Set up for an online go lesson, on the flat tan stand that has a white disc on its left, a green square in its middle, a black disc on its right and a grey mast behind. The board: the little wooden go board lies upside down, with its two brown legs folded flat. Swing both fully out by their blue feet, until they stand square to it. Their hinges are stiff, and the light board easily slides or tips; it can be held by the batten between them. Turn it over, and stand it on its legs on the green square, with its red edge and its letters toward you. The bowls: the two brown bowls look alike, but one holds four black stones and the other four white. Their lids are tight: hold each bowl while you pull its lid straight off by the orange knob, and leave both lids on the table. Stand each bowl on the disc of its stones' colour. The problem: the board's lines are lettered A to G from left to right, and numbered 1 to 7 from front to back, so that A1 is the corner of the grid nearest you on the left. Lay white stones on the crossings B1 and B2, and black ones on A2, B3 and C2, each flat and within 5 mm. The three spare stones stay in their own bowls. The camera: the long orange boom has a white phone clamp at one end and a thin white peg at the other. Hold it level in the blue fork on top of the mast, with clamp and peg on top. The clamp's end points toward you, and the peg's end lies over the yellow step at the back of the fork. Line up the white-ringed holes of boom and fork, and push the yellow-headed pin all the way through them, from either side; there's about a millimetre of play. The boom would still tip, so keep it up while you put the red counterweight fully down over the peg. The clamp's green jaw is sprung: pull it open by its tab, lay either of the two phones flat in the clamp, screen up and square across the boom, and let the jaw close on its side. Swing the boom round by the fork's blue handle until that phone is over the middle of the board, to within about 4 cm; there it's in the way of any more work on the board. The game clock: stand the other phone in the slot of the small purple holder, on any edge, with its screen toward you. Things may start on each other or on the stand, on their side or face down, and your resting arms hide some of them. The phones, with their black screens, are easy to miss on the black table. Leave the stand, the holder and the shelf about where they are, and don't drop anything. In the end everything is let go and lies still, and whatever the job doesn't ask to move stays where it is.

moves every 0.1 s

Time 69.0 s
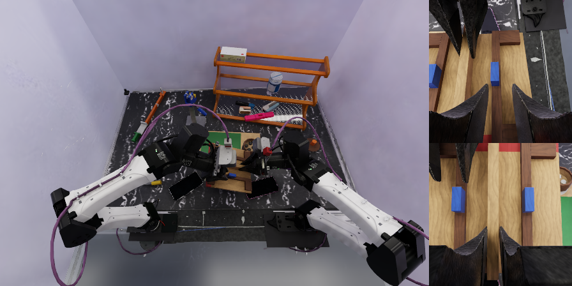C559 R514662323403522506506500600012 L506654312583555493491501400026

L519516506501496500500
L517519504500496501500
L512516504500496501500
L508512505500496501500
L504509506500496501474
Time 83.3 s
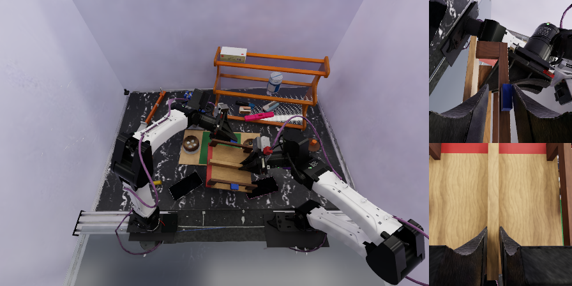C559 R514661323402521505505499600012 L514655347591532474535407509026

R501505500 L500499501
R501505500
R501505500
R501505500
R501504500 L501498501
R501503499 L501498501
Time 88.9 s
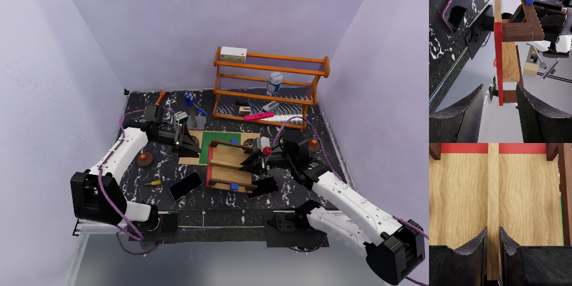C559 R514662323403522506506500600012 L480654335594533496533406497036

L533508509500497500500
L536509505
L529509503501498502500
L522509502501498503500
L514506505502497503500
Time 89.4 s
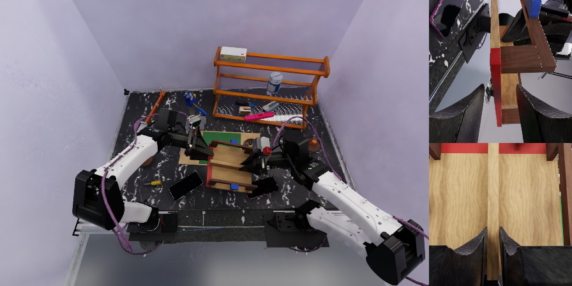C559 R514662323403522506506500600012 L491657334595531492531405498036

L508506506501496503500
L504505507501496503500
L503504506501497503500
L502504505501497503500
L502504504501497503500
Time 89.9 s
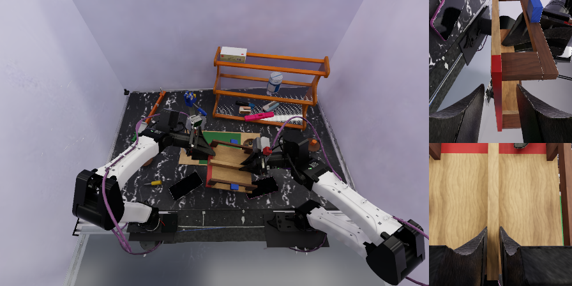C559 R514662323403522506506500600012 L492658334595532493532405498036

L502504504501497503500
L502503502
L501502501
hold
L500499499500500500464
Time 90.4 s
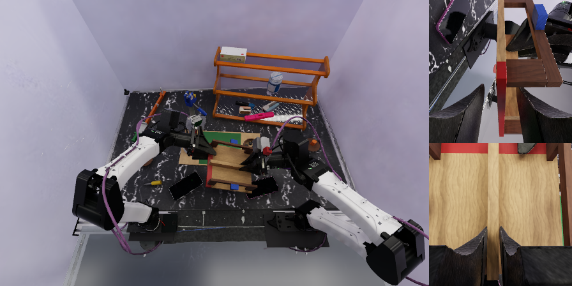C559 R514662323403522506506500600012 L493659335594534496534406499030

L500499499500501500464
L500498499500501499476
L499499499500501500493
L499499499500501500493
L499499499500501500493
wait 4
R500500501501501500524
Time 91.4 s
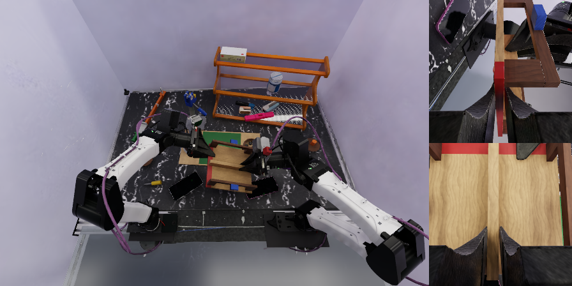C559 R514662323403522505506500600012 L493659335594534496534406499008

R500500501501501500524
R500500501501501500522
R501502501 L502496501
R501504500 L502495502
R501504500 L502495503
R501504500 L502495503
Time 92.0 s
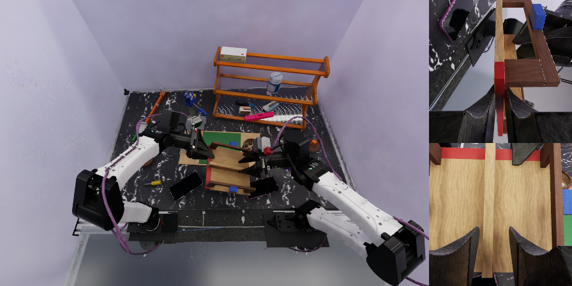C559 R514661323402521506505498600034 L492660334593536495536407498008

R501504500 L502495503
R501504500 L502495502
R514505492497497498500 L502496502
R528506483495494497500 L502497501
R541503484494497497500 L501497500
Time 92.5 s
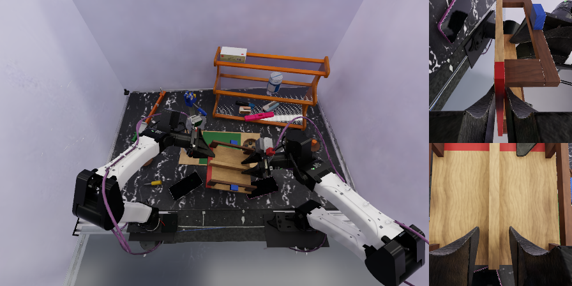C559 R518662323403523506506500600034 L493659335593535496535406498008

R547497488494500498500 L500498500
R546498494491509495500
R544503500487518491500
R543509502483527488500 L502490500506503504493
R544511506481533485500 L503480503511505509493
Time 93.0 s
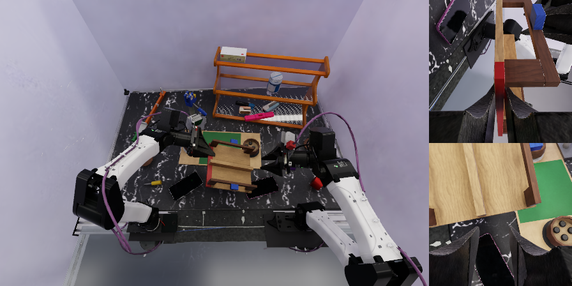C559 R536659326409532526529504596034 L493657336594535495535406496008

R551513512479541482500 L505469507518507516493
R557514516477547481500 L504469507522508522493
R562513517476552481488 L498484506524508531493
R566513516477555481488 L490499505525507538493
R564510514479554482491 L484515512531507546493
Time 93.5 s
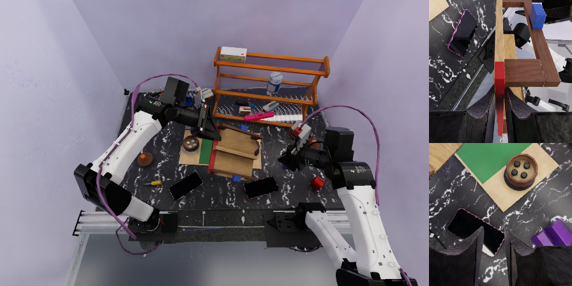C559 R553660332438554557571508570023 L499639341587549499545418465008

R563509514480552483500 L479524518537508552493
R554509513482545485500 L481528525542509553493
R546509511484538487500 L482528531545510552493
R531507507488527491500 L483525534547510550493
R522504505491519494500 L484518539549509549493
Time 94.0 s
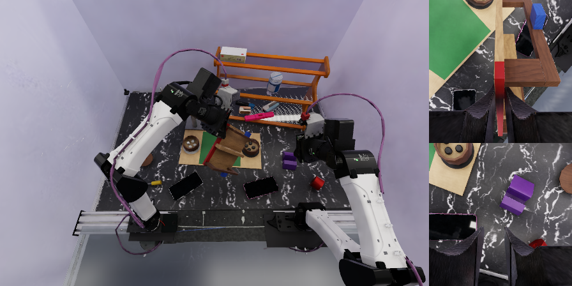C559 R571661338483573566597501525023 L503644346554581520563477426008

R513501502495512497500 L487511542552509547493
R507501501496507498500 L490503545554509546493
R504501499498504499500 L494499546555508543493
R502502499498502500500 L499497549557508541493
L500511547555506539493
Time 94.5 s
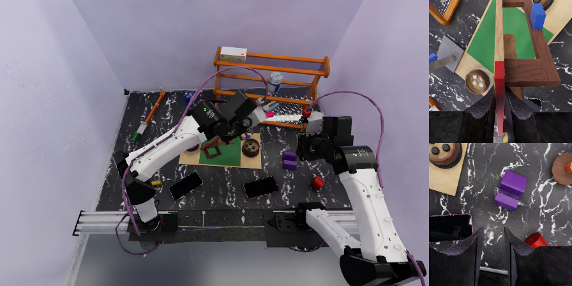C559 R573661339488575565598499519023 L508650353528579554541541419008

L501520544553505537493
L498527538549504533493
L496525534545503528493
L493518529541501523493
L492512525536499520493
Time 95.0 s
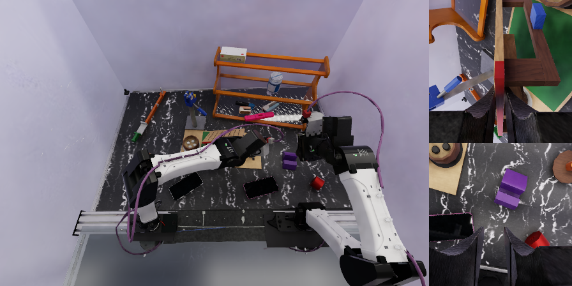C559 R573662338488576564598500518023 L512672359518562577508577436008

L488508519530496517493
L484508514524495516493
L481500510519493512493
L480494508515492510493
L480490507513491508493
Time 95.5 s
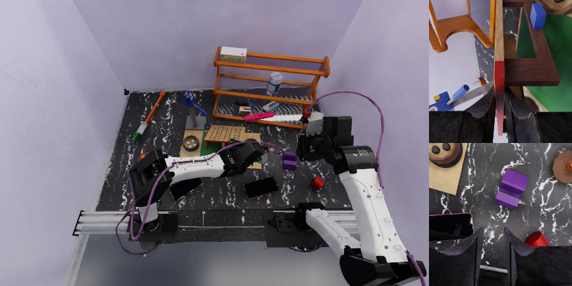C559 R573661338488576564598500518023 L513678362518552584499585448008

L479490505511491508493
L478490505511491509493
L477491504511491509493
L478490504510490509493
L480489504510491507493
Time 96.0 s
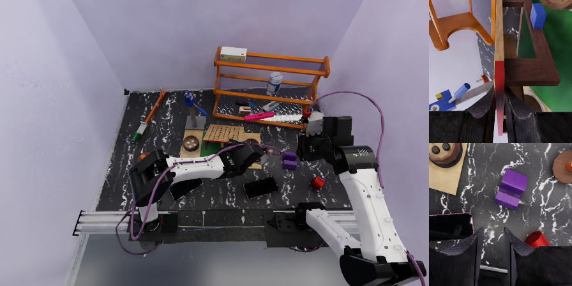C559 R573661338488576564598500518023 L512679363515550585496587450008

L484486504509491505493
L487488504507492504493
L489490503506493503493
L491492502504495502493
L494494502503496501493
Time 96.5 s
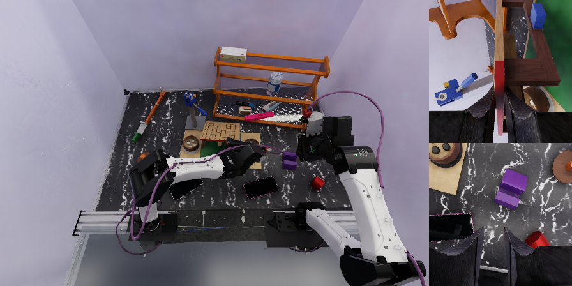C559 R573661338488576564598500518023 L509676363509545589495589455008

L496496501
L498498500
hold
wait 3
L504508499499500498493
L507516498500500497493
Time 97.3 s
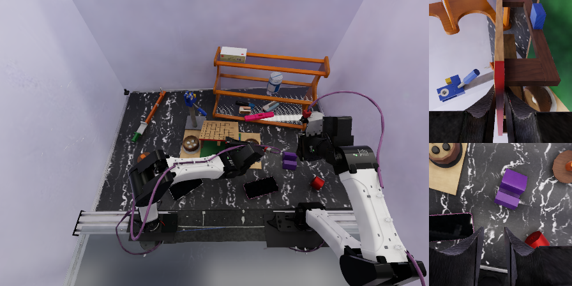C559 R573661338488576564598500518023 L508676364507544590496590457008

L506522498499500498493
L504528498
L500522499
L498516499
L500508500
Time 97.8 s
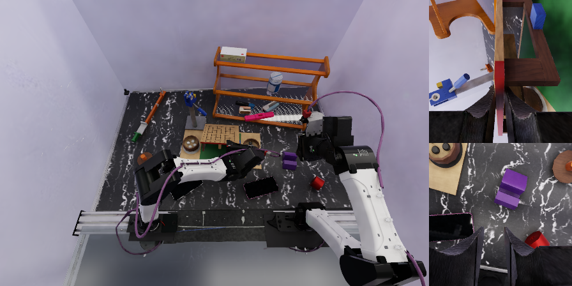C559 R573661338488576564598500518023 L509682363507544589495590456008

L500506500
L500506500
L499506500
L499506500
L499506500
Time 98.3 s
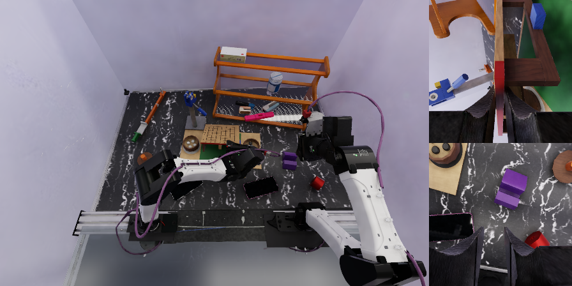C559 R573661338488576564598500518023 L509682363507544590497590456008

L500504499499500500515
L500502498500500500515
L500503496500500500528
L500506493499500500516
L500510491499501500525
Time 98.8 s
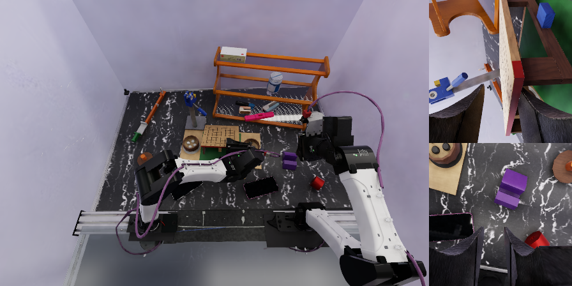C559 R573661338488576564598500518023 L509683362507542590498591458037

L500514490498501500515
L500517490498501500522
L500517491498501500512
L501517493498501500519
L501517494498501500511
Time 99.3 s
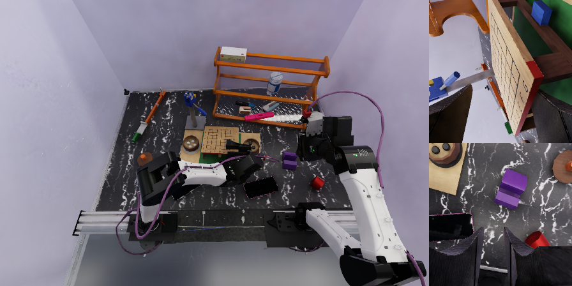C559 R573661338488576564598500518023 L509687360507543590497590457068

L501516495499500500514
L500515495499500500507
L499514496499500500507
L499512496
L499511497
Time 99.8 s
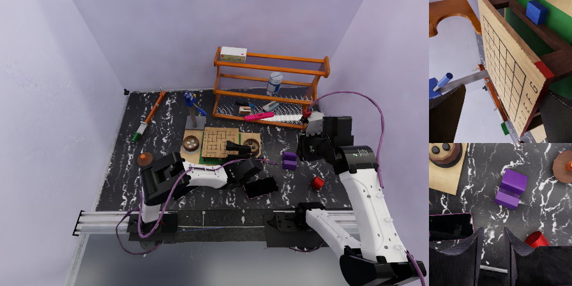C559 R573661338488576564598500518023 L509690358508543590497590458080

L499511497498500501500
L499510497
L499508497
L499507498
L499506498
L499506498
L499505498
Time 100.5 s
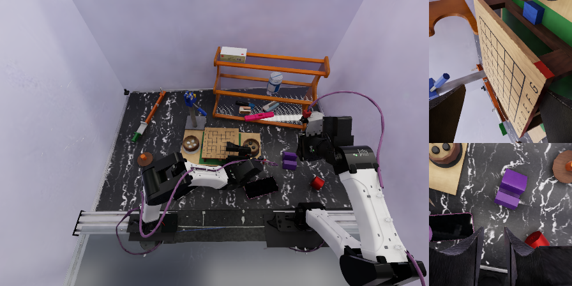C559 R573661338488576564598500518023 L509692358507543590498590457080

L499505498
L499505498
L499505498
L499504498
L499504498
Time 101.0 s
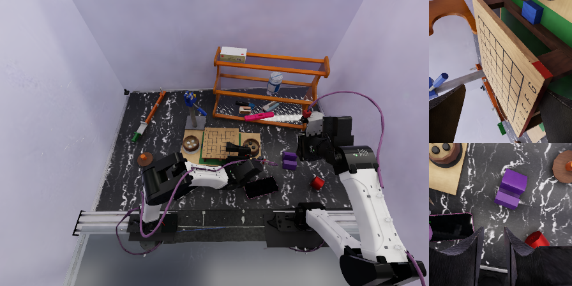C559 R573661338488576564598500518023 L509692358507543590498590457080

L499503499
L500502499
hold
hold
hold
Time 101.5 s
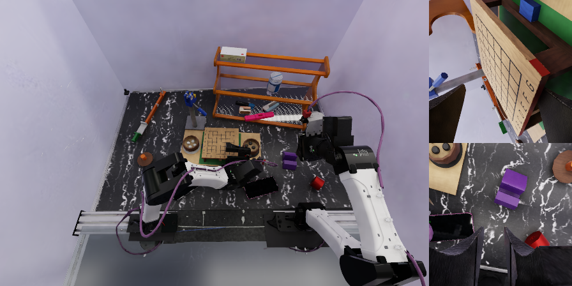C559 R573661338488576564598500518023 L508693358506544590497590456080

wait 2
R494506508497499498500 L496497488499500500500
R487512516493498496500 L491493477499498501500
R474522527487494494500 L490488464497498500500
R462531534483490493500 L490479458497498497500
R458534537481488492500 L480468479492492485500
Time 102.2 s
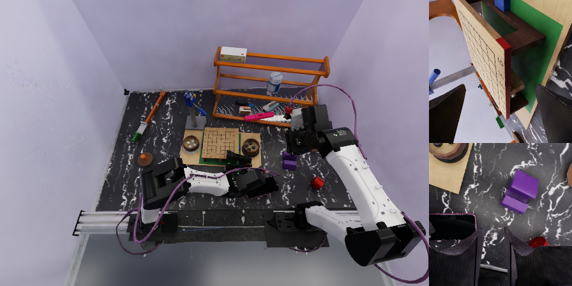C559 R565669345488586549596497528023 L508694347508549587494587451080

R458534535481488492500 L470463500487486474500
R459529533482488492500 L459467524482480465500
R460528530482488492500 L453475536479477460500
R462529525481488492500 L454488536478478461500
R465531519478487491500 L458499531478481463500
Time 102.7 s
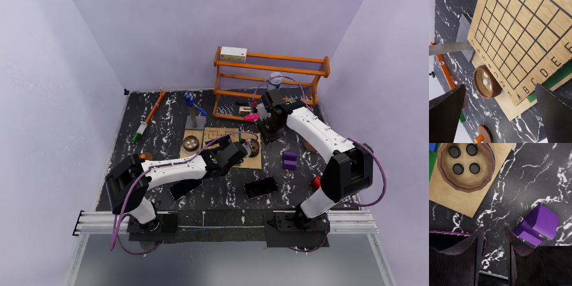C559 R548682362491596526590497543023 L492683357509562578541570441080

R469528514479488491500 L464503526479484466460
R472524511480488491500 L468503524480486467460
R478518505484490493500 L472499523483487469460
R483513501487491495500 L475496522485488470480
R492507493490494496500 L478495521488490472484
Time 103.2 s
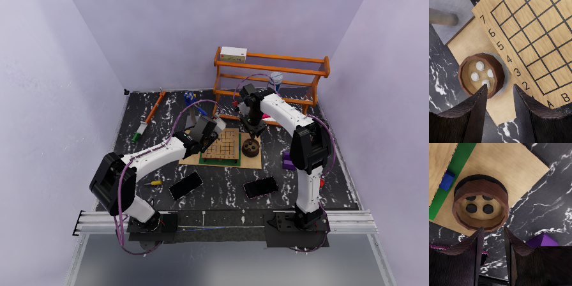C559 R538691374495599511586498551023 L476687368514575565574536443026

R497502487492495497500 L482494521490491473493
R500500483493496497500 L486494521493492475500
R500500483494496498500 L488495521494492477500
R500500485494497498500 L491497520496494481500
R499500485495497498500 L493499521497495483500
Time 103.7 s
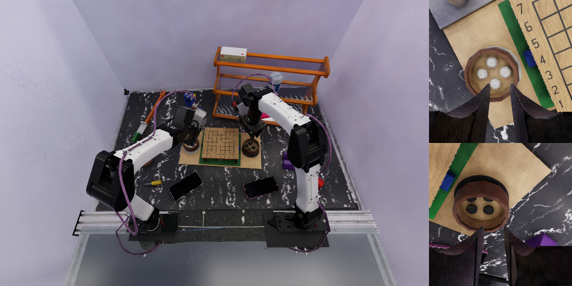C559 R538692373497600509585498553023 L466690373522579557587511452022

R499500487495497498500 L494498520499496487500
R499500490497498499500 L495495521501496489500
R501500494 L499490519504497491500
R501500498 L503486517505499493500
L505484516506500494500
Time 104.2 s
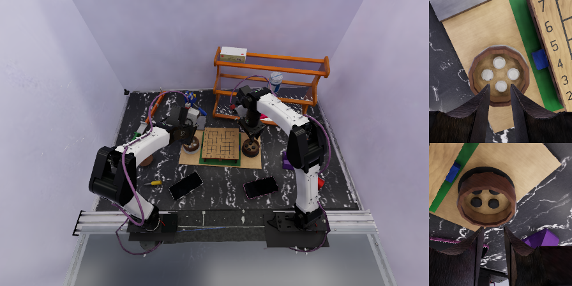C559 R537691370498600505584499555023 L463694375524581553590502456022

L505484515507501495500
L504484515507500496500
L504484516507500496500
L503485514506500496500
L502487511505500497500
